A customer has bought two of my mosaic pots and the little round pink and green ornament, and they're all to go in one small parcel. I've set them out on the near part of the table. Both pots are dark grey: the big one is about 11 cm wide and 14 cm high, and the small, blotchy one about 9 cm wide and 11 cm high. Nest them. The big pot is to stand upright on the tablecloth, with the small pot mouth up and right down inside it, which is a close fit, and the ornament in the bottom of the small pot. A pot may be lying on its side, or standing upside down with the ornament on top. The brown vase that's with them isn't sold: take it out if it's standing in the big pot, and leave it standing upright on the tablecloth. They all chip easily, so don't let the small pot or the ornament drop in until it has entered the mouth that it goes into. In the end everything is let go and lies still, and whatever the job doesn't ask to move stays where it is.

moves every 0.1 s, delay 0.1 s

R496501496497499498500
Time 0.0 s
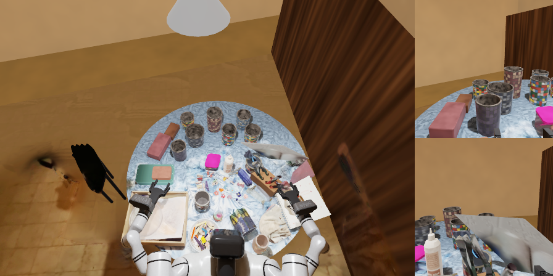C556 R593803377477528593597501523062e581792258 L432802380528528592596499471062e439793262

R492502492493497496500
R486504486489494493500e526490489
R484506482486493490500e533487490
R486507479485493488500
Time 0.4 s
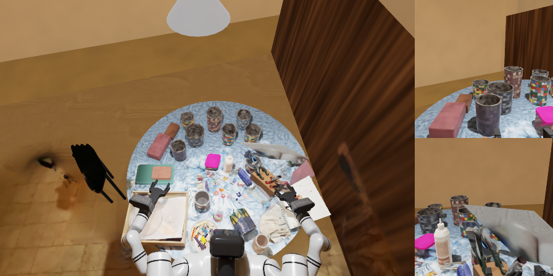C556 R588803373474540588596499529062e586790257 L432802380528528592596499471062e439793262

R485507479485493489500
R483505481485493490500
R483504481485492489500
R483504482485492489500
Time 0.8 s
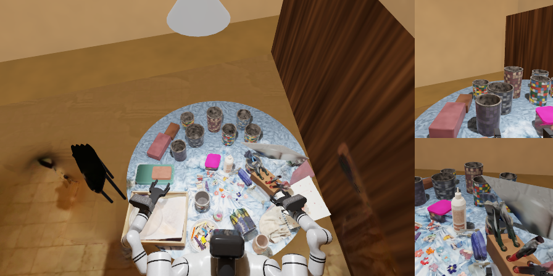C556 R581806364473562574592495538062e598785261 L432802380528528592596499471062e439793262

R483506482485492489500
R483507482486492489500
R483508482486492489500
R483510482486492490500
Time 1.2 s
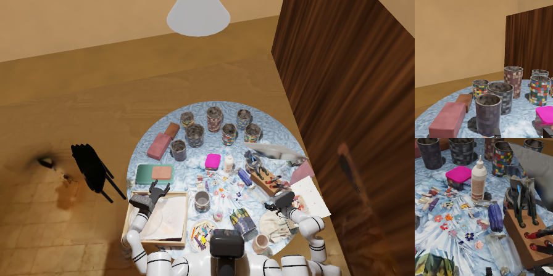C556 R573810356476581554587493549062e607778276 L432802380528528592596499471062e439793262

R483511483486492490500
R483513483485492490500
R483513484486492490500
R482514483486493491500e494480539
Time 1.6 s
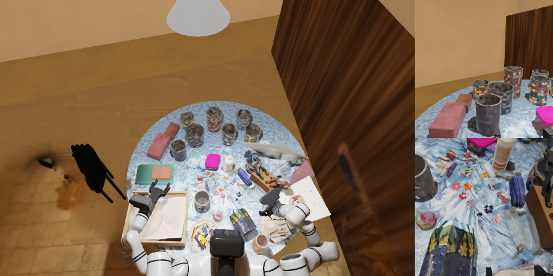C556 R566815348484593533580493559062e607773293 L432802380528528592596499471062e439793262

R482514484487493492500e494479534
R491507491492495494500
R492505493494496496500
R491508490493496496500e495487518
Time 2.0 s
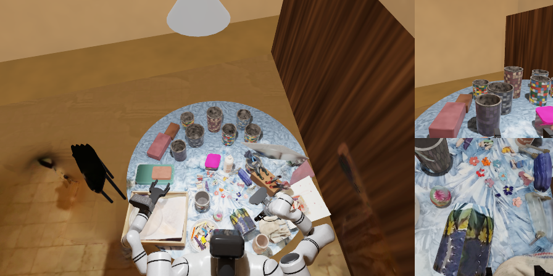C556 R560820342491598516575496566062e604766306 L432802380528528592596499471062e439793262

R490507490493496496500e496484518
R494504495495497496500
R495503497496498497500
R495503496496498498500e498489510
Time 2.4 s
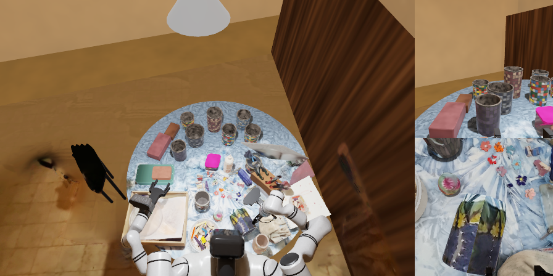C556 R557823339496600507572498569062e602762312 L432802380528528592596499471062e439793262

R495503495496498498500e500487509
R496503497497498498500
R495503496497498498500
R495503496497499499500
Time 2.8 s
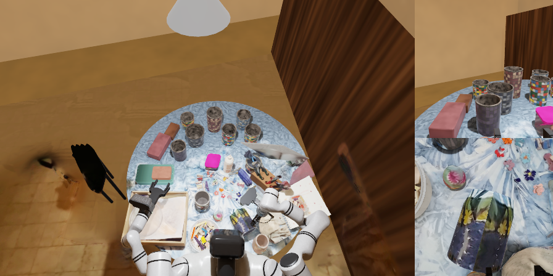C556 R556825337499600502570499571062e601759315 L432802380528528592596499471062e439793262

R497501498e500493504
Re503493502
hold
hold
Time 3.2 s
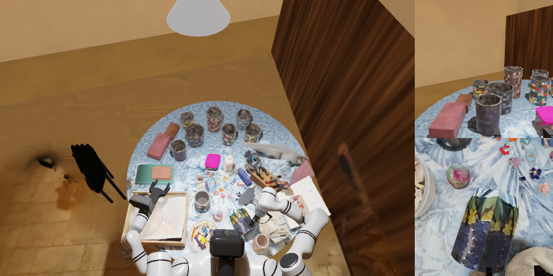C556 R554825336500600500570500572062e600758316 L432802380528528592596499471062e439793262

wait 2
R500502497
R500504495
R501505495
R500505495
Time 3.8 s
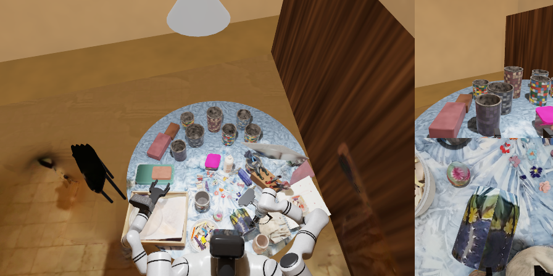C556 R555826335500600500570500572062e600758316 L432802380528528592596499471062e439793262

R500505494e505497499
R499504494e505495499
R501503495
R500504495
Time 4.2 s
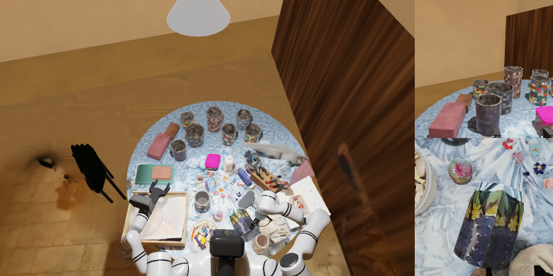C556 R555828333500600500570500571062e601758315 L432802380528528592596499471062e439793262

R501504495
R500505494
R500505494
R499505494
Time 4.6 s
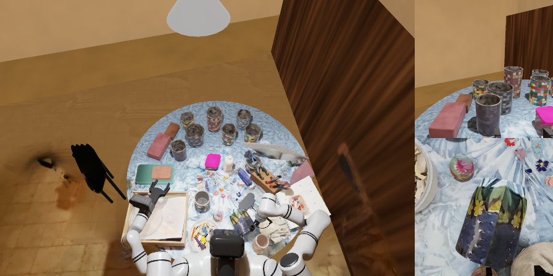C556 R555829331500600500570500571062e602759314 L432802380528528592596499471062e439793262

R499505495
R499505494
R500505495
R500506496
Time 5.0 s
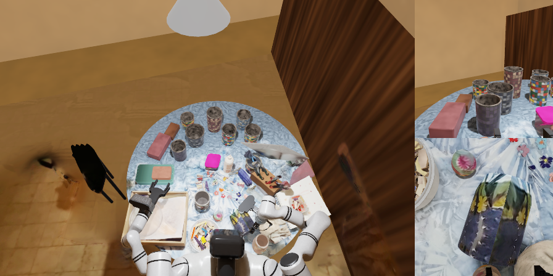C556 R555831329500600500570500571062e602760313 L432802380528528592596499471062e439793262

R500507496
R499506496
R499506497
R499507498
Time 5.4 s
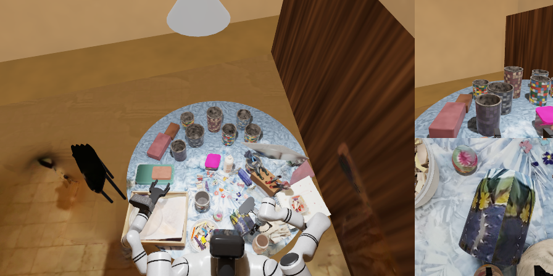C556 R555833328500600500570500571062e603762312 L432802380528528592596499471062e439793262

R499507498
R499507499
R500507500
R500507499
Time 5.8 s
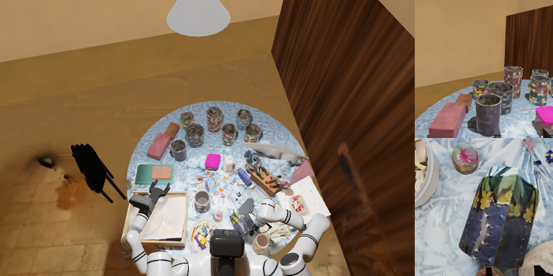C556 R555836328500600500570500572062e603763311 L432802380528528592596499471062e439793262

R500507499
R499507499
R499507499
R499507499
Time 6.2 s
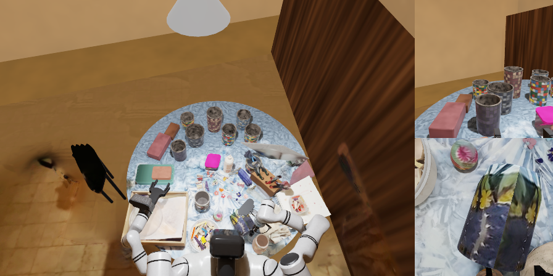C556 R555838328500600500570500572062e603764310 L432802380528528592596499471062e439793262

R500508499
R500507499
R497505497
R495504496
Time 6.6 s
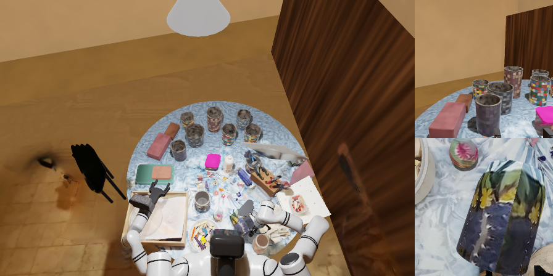C556 R555841328500600500570500571062e603765309 L432802380528528592596499471062e439793262

R496503497
R495502497
R494501495
R494500495
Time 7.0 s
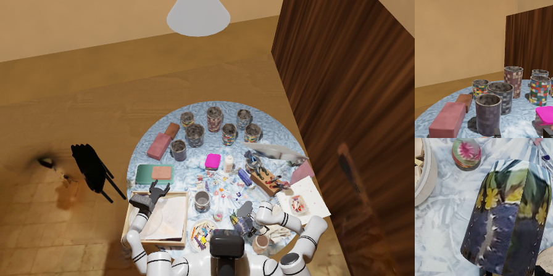C556 R553842326500600500570500571062e601766309 L432802380528528592596499471062e439793262

R494500496
R494500496
R494500495
R494500495
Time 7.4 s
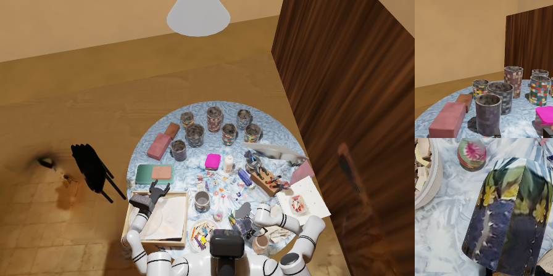C556 R551842325500600500570500571062e600767309 L432802380528528592596499471062e439793262

R495500495
R495499496
R494499496
R494500495
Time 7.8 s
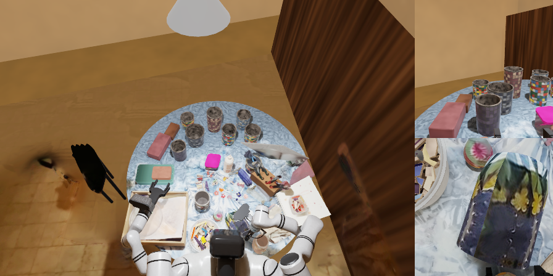C556 R549842323500600499570501571062e598768310 L432802380528528592596499471062e439793262

R495500495
R495500496
R494500496
R494500496
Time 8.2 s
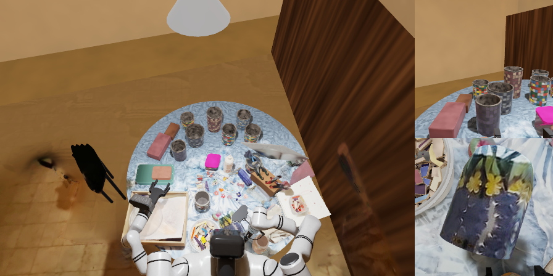C556 R547842321500600499570500571062e597769310 L432802380528528592596499471062e439793262

R494500496
R494500496
R494500496
R496500498
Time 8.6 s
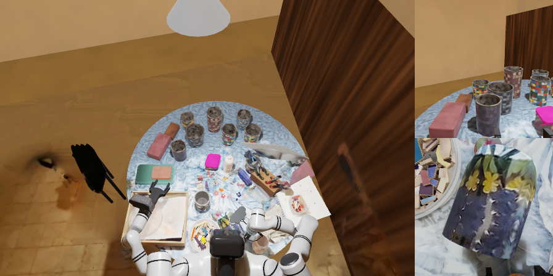C556 R545842320500600499570501571062e595770311 L432802380528528592596499471062e439793262

hold
hold
hold
hold
R495497495498502503469
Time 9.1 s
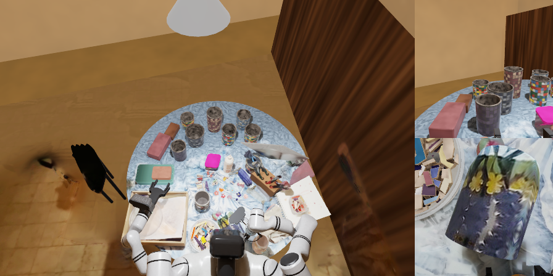C556 R544842319500600499570501571062e594770311 L432802380528528592596499471062e439793262

R490494491496504507469
R484492485493506512480
R480490481491507514500
R480490480491509515500
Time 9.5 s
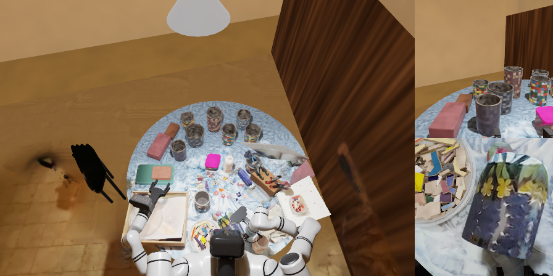C556 R539839315487599493573514567032e597772307 L432802380528528592596499471062e439793262

R481490482491509515500
R484491484492511515500
R485491485493512515500
R488493486493513514500
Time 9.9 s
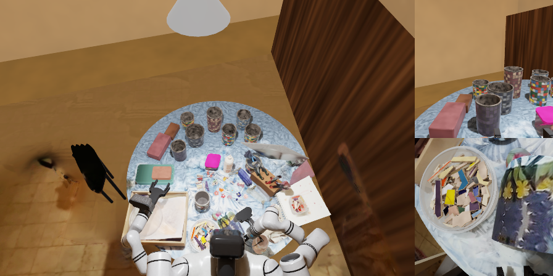C556 R530835308465592486576537554032e603774297 L432802380528528592596499471062e439793262

R488493489494514513500
R490494491495514513500
R492495492496515513500
R495496494497516512500
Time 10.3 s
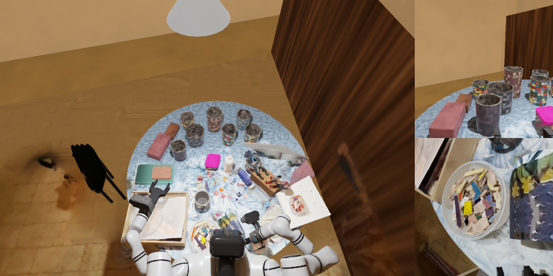C556 R525832304445582488575555536032e607777280 L432802380528528592596499471062e439793262

R496497495497516512500
R497498498498517512500
R499498499499517512500e487498441
R500499500499518511500
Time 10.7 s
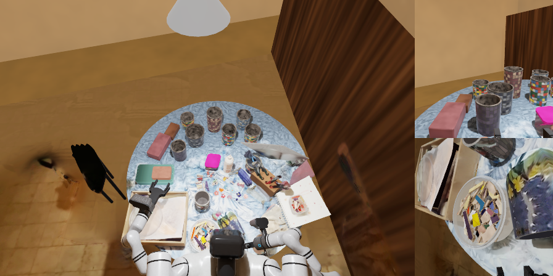C556 R524831303430571500570569520032e607777258 L432802380528528592596499471062e439793262

R500499501499518511500
R502500503501518511500
R503500505501518511500
R504501505501518511500
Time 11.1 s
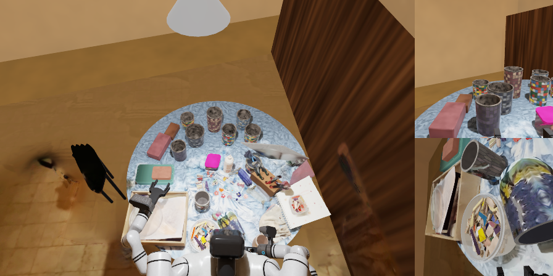C556 R524830304422559519561579506032e598775237 L432802380528528592596499471062e439793262

R505501506503518511500
R506501507503518511500
R506501508503518512500
R506502509504518512500
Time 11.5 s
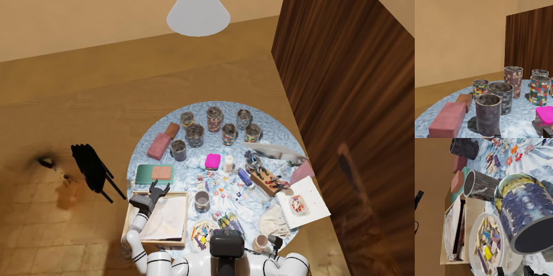C556 R525831306420545540549587499032e586772225 L432802380528528592596499471062e439793262

R505502508504517511500
R505500508504517511500
R506501509505516512500
R506501509505516512500
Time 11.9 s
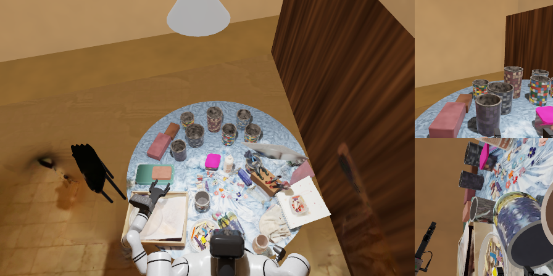C556 R527832309426529560534594496032e574772222 L432802380528528592596499471062e439793262

R505500509505515511500
R503500506504510507500e498505504
R503500506504510508500e502507507
R505503506505512510500
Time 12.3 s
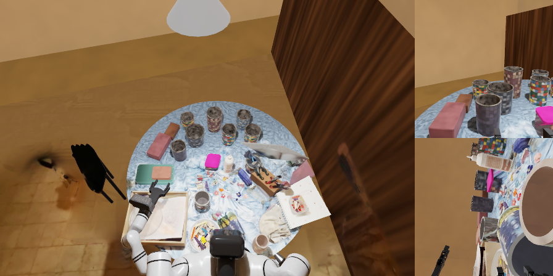C556 R529832311435515575521598498032e567776225 L432802380528528592596499471062e439793262

R503501505504508507500
R502498507504506506500
R503500505504508506500
R501500504502505504500e503505507
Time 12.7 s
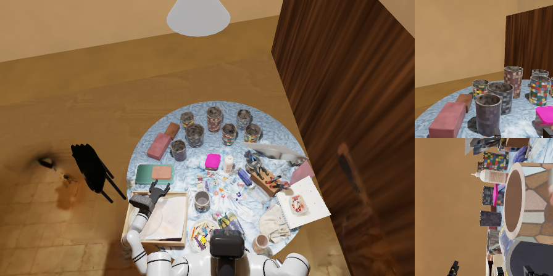C556 R530833313444505582511599502032e566780229 L432802380528528592596499471062e439793262

R501499503e506501501
R503502500
R502502499
R501501499
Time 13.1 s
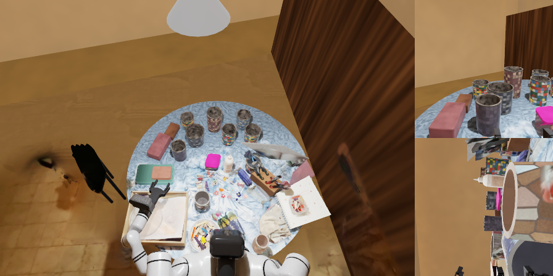C556 R530833314446502584508600503032e566781231 L432802380528528592596499471062e439793262

R501502499
R501501500
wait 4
R499499502
R498498505499500500500
R497498504
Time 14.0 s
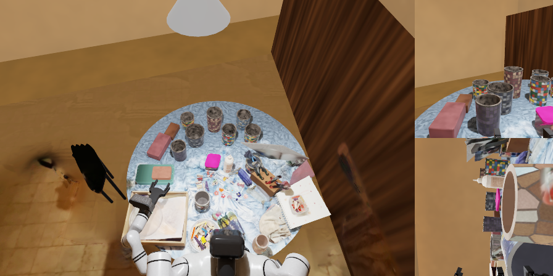C556 R530833315446502584508600502032e566781230 L432802380528528592596499471062e439793262

R497498504499499499500e508495494
R497498505498499499500e510494493
R500499504
R499500503
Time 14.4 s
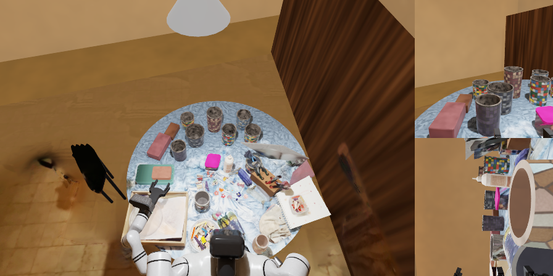C556 R529832317445504584509600501032e568779228 L432802380528528592596499471062e439793262

R497499505
R496499505499500500500e508498498
R495499505e509498499
R498500505
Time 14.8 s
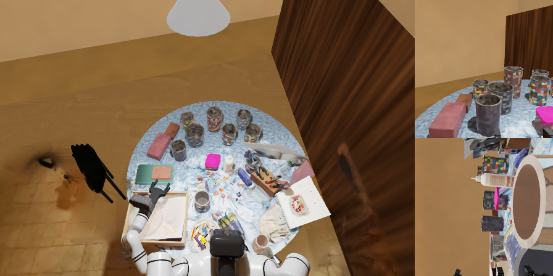C556 R528832318445505584509600500032e569779228 L432802380528528592596499471062e439793262

R498500505
R496500506
R495499507
R495499505e508501502
